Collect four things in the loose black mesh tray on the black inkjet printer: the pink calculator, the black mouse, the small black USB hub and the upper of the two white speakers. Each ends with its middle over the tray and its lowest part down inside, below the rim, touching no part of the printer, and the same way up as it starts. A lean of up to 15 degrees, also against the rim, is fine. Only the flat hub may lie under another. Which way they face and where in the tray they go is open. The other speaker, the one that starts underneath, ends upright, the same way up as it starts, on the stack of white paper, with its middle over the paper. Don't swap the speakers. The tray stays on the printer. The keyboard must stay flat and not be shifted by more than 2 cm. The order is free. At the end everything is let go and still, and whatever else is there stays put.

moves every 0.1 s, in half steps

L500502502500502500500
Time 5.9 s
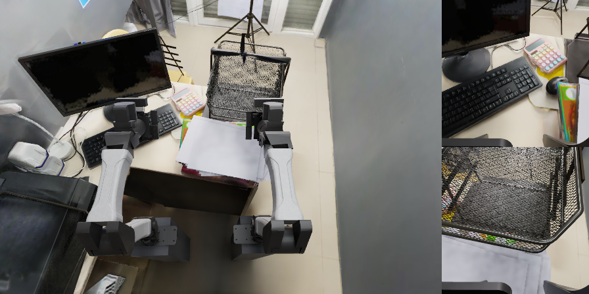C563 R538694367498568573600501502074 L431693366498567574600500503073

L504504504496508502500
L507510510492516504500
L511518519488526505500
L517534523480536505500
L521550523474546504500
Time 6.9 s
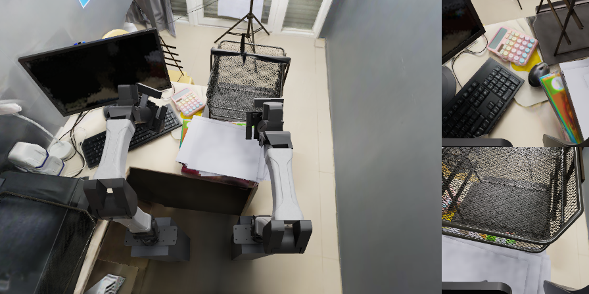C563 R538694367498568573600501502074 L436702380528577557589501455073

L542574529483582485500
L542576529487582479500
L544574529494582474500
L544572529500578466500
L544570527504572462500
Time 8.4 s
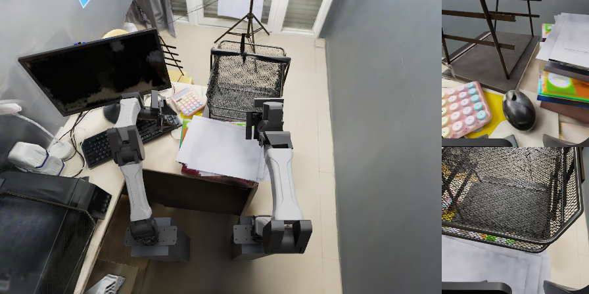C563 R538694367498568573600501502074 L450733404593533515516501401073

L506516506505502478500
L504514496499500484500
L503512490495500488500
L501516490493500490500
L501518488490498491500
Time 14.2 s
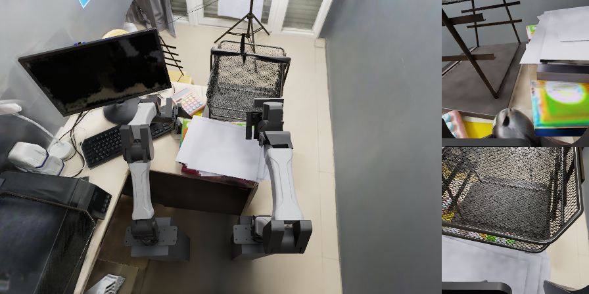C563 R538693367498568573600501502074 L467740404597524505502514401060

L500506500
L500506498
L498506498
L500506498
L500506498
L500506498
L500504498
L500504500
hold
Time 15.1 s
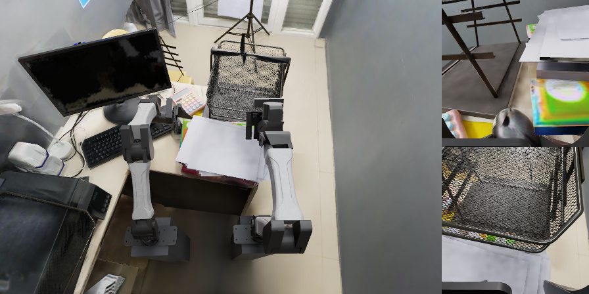C563 R538693367498568573600501502074 L467741404597524505502514401060

hold
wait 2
L494486500
L488472499
L476456501500496500490
L466444502502492500490
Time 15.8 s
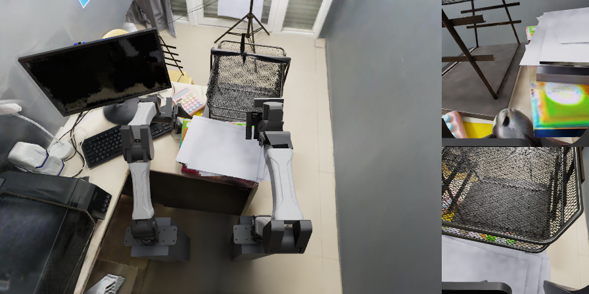C563 R538693367498568573600501502074 L467740404597524505502513401060

L444434505502484500490
L427416508504478500490
L424394505506470500490
L425378508512464503490
L432372504514456503460
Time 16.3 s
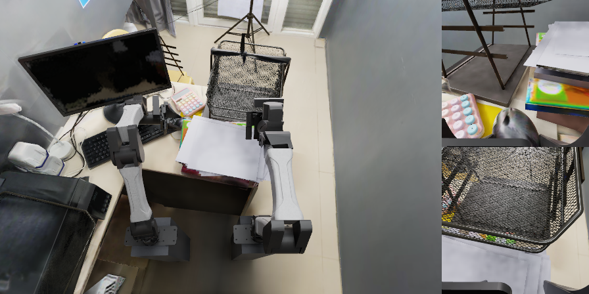C563 R538693367498568573600501502074 L454732401595524519518506402059

L437372508516452505460
L431388510516450505460
L421402511516452505490
L419420511514456505490
L414434503512460505490
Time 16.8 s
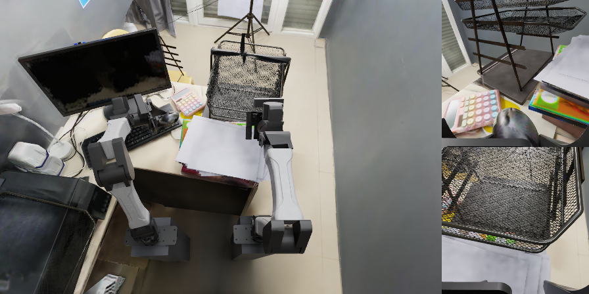C563 R538693367498568573600501502074 L442718397586524545544509411059

L414442493510464507490
L411444481510466507490
L431448484510472507490
L431448482510474507490
L429450480510472507490
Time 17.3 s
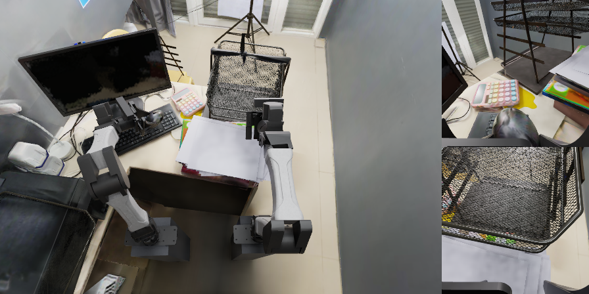C563 R538693367498568573600501502074 L428714394576525560560509420059

L419450473508470506490
L429454476508474506490
L427452478510474507490
L429454474508474506490
L422454467508470506490
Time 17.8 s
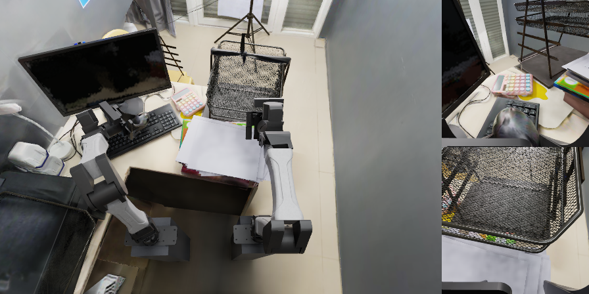C563 R538693367498568573600501502074 L414711388566525571572509431059

L433456474508474506490
L432454472508474506490
L432452470508474506490
L422452463506470506490
L434456470506474508490
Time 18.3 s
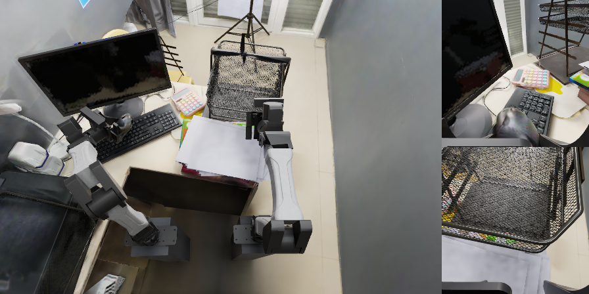C563 R538693367498568573600501502074 L399707382553524581582510444059

L436454466506474508490
L440456458504472506490
L433454450504468506490
L443458456504472506490
L443458454504472506490
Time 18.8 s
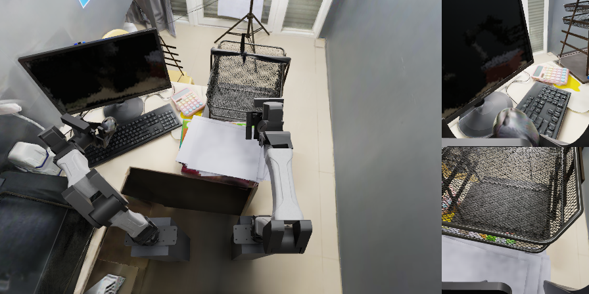C563 R538693367498568573600501502074 L387702375538524589590512458059

L447460449502472504490
L440458438502468504490
L449458447502472504490
L455460445502472504490
L460462439500472502490
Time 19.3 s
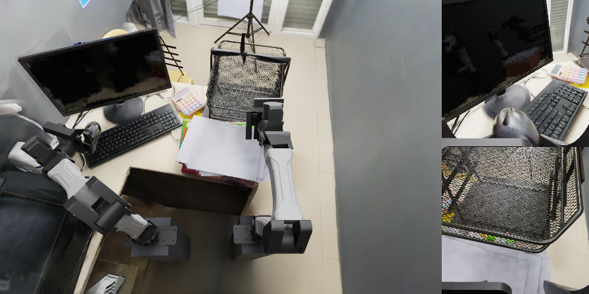C563 R538693367498568573600501502074 L376698366523524594596513474058

L456462429500468502490
L462464440500472502490
L462464440500470504490
L462466438500470502490
L456464427500466502490
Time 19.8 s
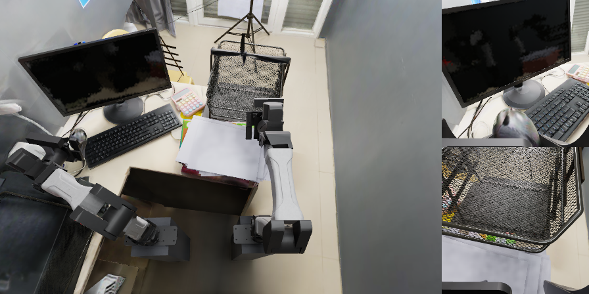C563 R538693367498568573600501502074 L368694356508524597598513489058

L464468438500472502490
L468466438500472502490
L468468436500470500490
L462462426500466500490
L470466438500472502490
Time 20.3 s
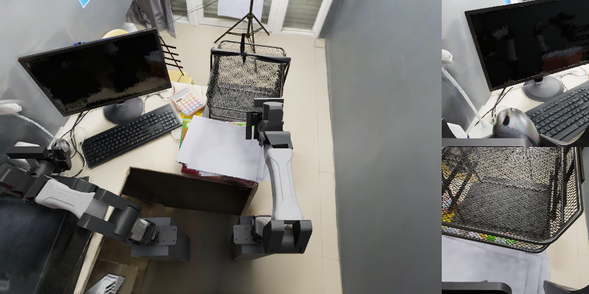C563 R538693367498568573600501502074 L357690342487524596599512510058

L476466436500470504490
L478464433500468504490
L477462422500466504490
L475464408500460504490
L480472407498460502490
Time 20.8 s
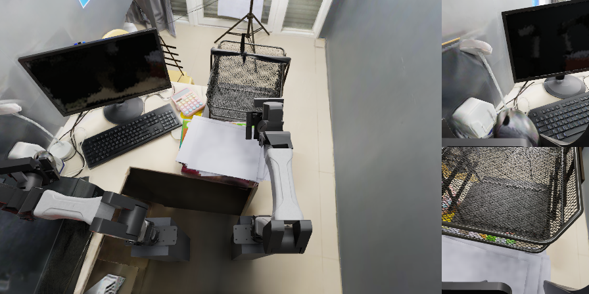C563 R538693367498568573600501502074 L351685328468523592595514529058

L487478413498462500490
L493480411498462500490
L499484410500460500490
L503486412500462500490
L503484410500462500490
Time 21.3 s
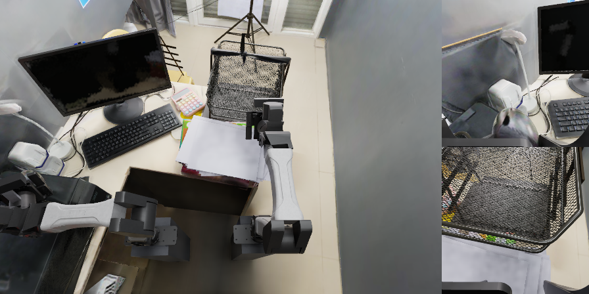C563 R538693367498568573600501502074 L348683310447524582585514551058

L501482410500462502490
L503484412500462500490
L509488412498460500490
L513488411498460500490
L515490419498462500490
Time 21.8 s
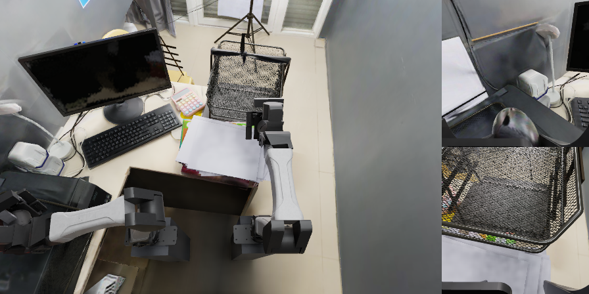C563 R538693367498568573600501502074 L348682292429524567570514570058

L519490417500460500490
L523492417500460500490
L525494425500462500490
L531494424500460502490
L535496422500460502490
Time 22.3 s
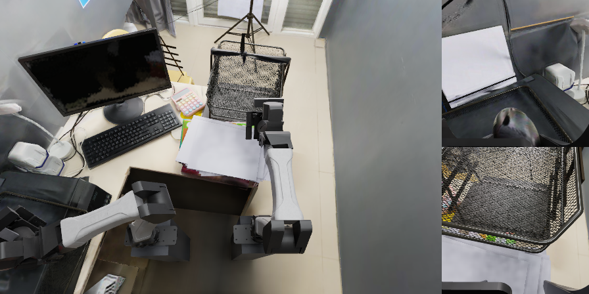C563 R538693367498568573600501502074 L351682277416524548552513584058

L532496430500464502490
L536494428498462502490
L542496430498460500490
L542498436500462500490
L546500435500460500490
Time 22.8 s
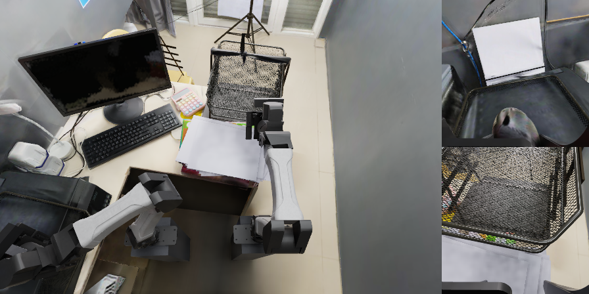C563 R538693367498568573600501502074 L357682262407524527530514594058

L548504433500460500490
L544504439500464500490
L546502435500462500490
L548502433500460500490
L546502441498464500490
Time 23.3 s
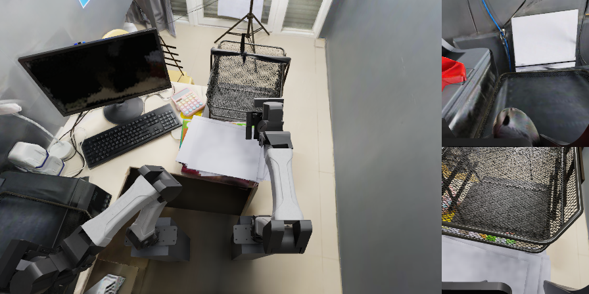C563 R538693367498568573600501502074 L365683248403524504507514599058

L539518450498468500490
L530528464498474500490
L526530469498478502490
L515522477496484504490
L507510482492490508490
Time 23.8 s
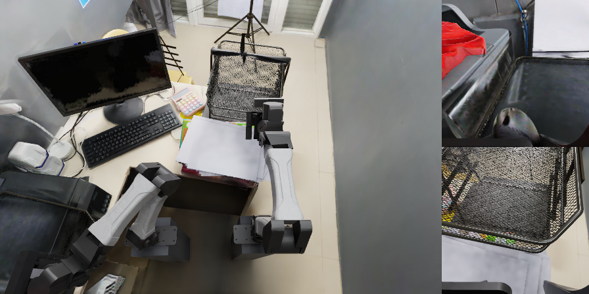C563 R538693367498568573600501502074 L370692243404528493495510599058

L503504488490494507490
L503500490490494507490
L503496490490494507490
L503490490490494507490
L503490490490494507490
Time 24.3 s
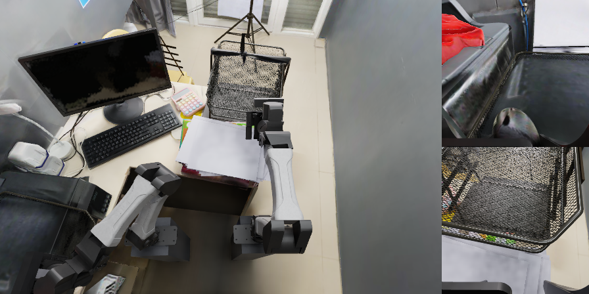C563 R538693367498568573600501502074 L370696243404527492495510599058

L503492490490494507490
L505498490490494507490
L504494492492494508490
L504490492492494506490
L504490492494494504490
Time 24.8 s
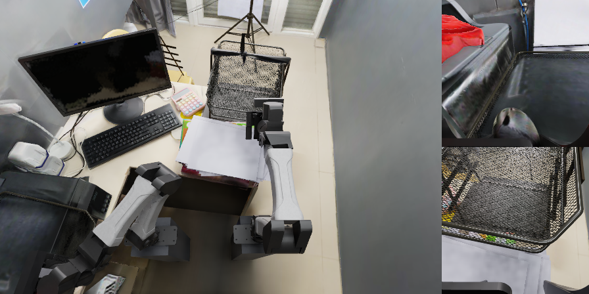C563 R538693367498568573600501502074 L370697242404526492495512599058

L504490492494494504490
L504490492494494504490
L504490492494494504490
L504490494496496504490
L502490494496496504490
L500492496
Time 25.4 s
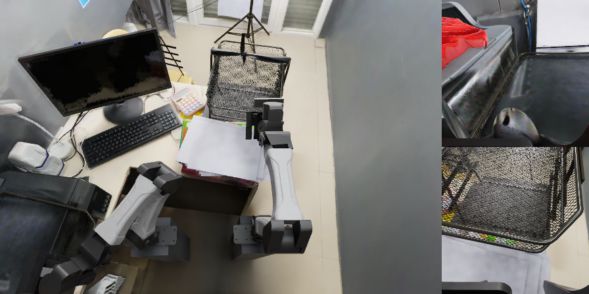C563 R538693367498568573600501502074 L370696241404524489492514599058

L498496498
L498498500
hold
hold
hold
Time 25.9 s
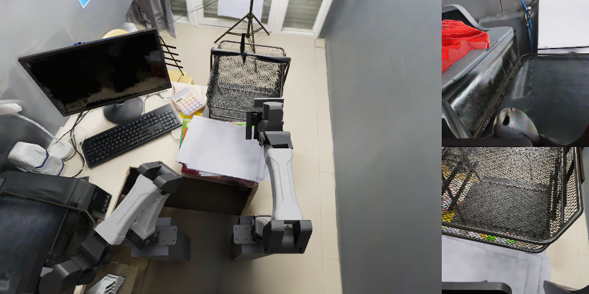C563 R538693367498568573600501502074 L370696241404524488491515599058

L500502502500502500514
L500502502500502500512
L500502502500502500512
hold
L502504504
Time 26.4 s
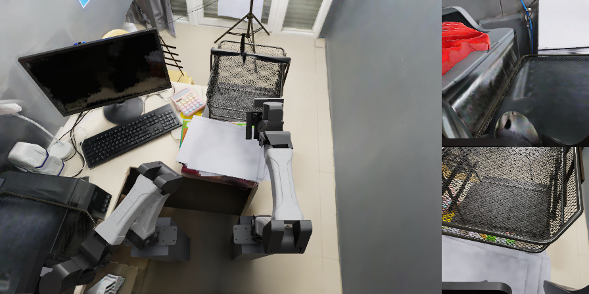C563 R538693367498568573600501502074 L370695241403523488491515598070

L502504504
L502504504
L502504504
L502504502
L502504502
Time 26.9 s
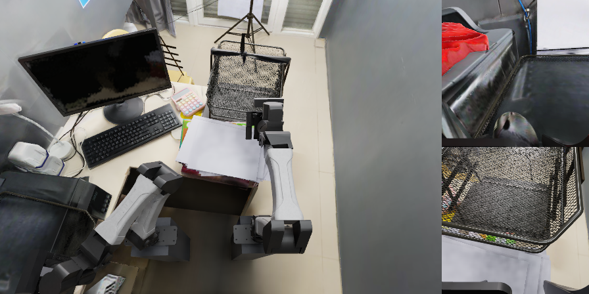C563 R538693367498568573600501502074 L370695241403523489492515599070

L502504500
L502504500
L502504500
hold
hold
hold
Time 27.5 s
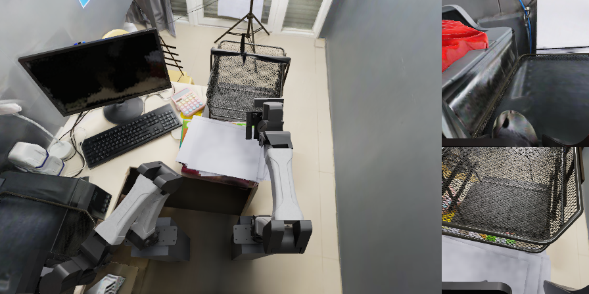C563 R538693367498568573600501502074 L370696241403523489492514599070

hold
L502476500
L504450500
L504416506
L499390510498502502500
L482416535498508500481
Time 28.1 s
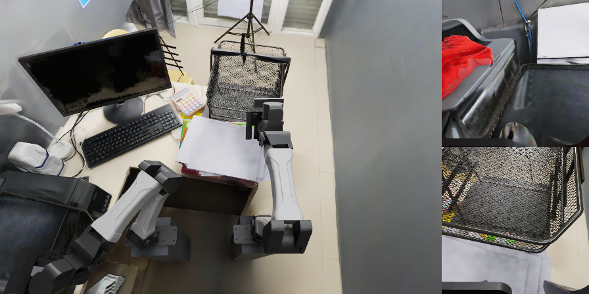C563 R538693367498568573600501502074 L371683242403522489492516598065

L466454558504514494481
L456490571509516490491
L456500567509512489491
L454492559504506492481
L450484557502506494492
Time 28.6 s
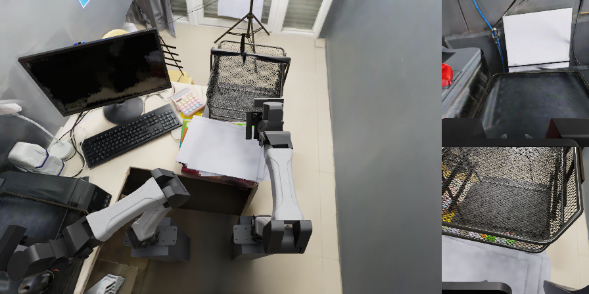C563 R538693367498568573600501502074 L362682257404528505509513599024

L464480532502498498509
L462478532500498498480
L460478540500500500480
L450474559500506500494
L462474540500502502508
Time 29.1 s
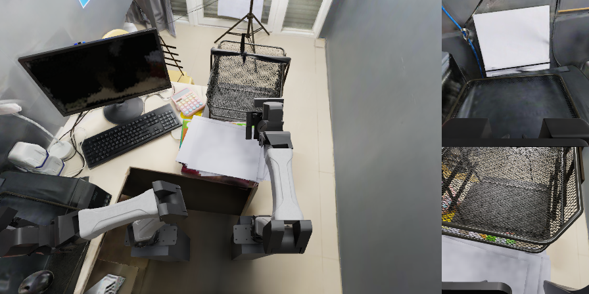C563 R538693367498568573600501502074 L354683271407534516521511597017

L464470540500500504483
L463468548500502506483
L458468568500508506500
L465468550502504506500
L467468548502502506500
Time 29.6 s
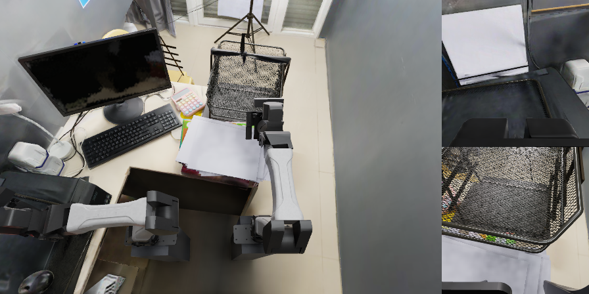C563 R538693367498568573600501502074 L350684283411538525531510595000

L471466554502502508500
L469466574502508506500
L475468557502504508500
L477468555502502508500
L480470561502502508500
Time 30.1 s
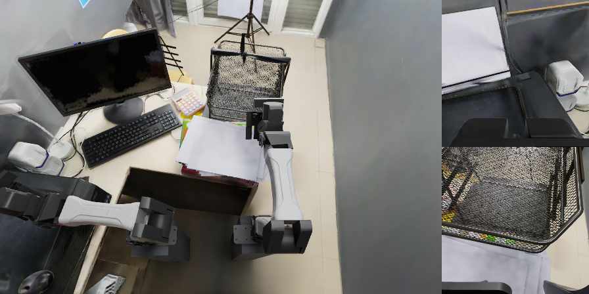C563 R538693367498568573600501502074 L347685297414540531538510592000

L481468579502506506500
L482468561504504506500
L483468557504502506500
L484472561504502506500
L483474581502504506500
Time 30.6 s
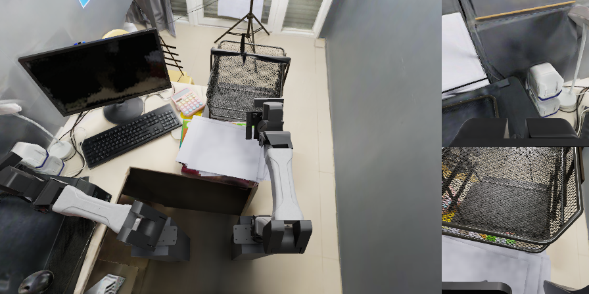C563 R538693367498568573600501502074 L347685311418543538546510588000

L486474567504504506500
L488472563504502506500
L492470566506502506500
L495470580506506506500
L496474568506504506500
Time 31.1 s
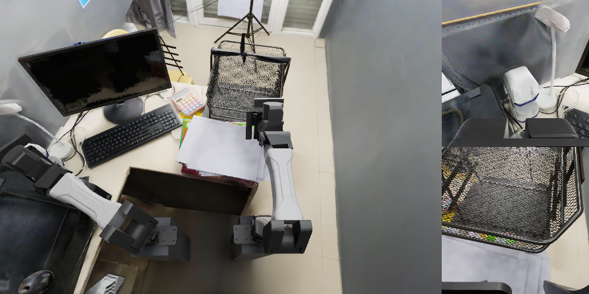C563 R538693367498568573600501502074 L348686326423545545555510583000

L502478562506504504500
L510476567504504504500
L517474579504506504500
L514476565506504504500
L521486557504504502500
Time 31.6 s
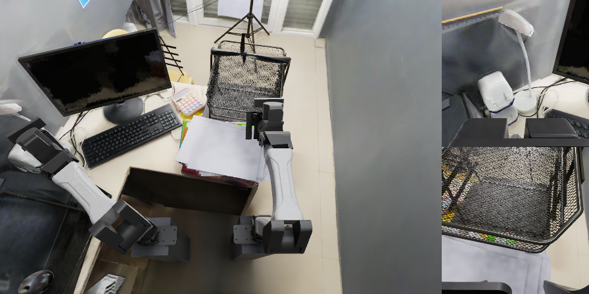C563 R538693367498568573600501502074 L353686340428546552562510578000

L527490556504502502500
L536492566502504502500
L531490558
L531490552502504500500
L535488554502502500500
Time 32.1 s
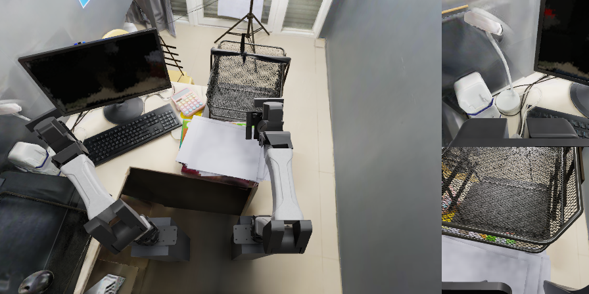C563 R538693367498568573600501502074 L361688350432548556568511573000

L544488563502504500500
L537490552
L535494548502504500500
L537494550502502500500
L546496561502504500500
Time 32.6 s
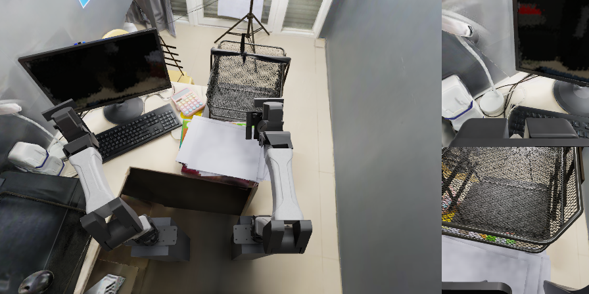C563 R538693367498568573600501502074 L370689359436549559572511568000

L541492555
L539494550502504500500
L541492551502502500500
L550494561502504500500
L543494551
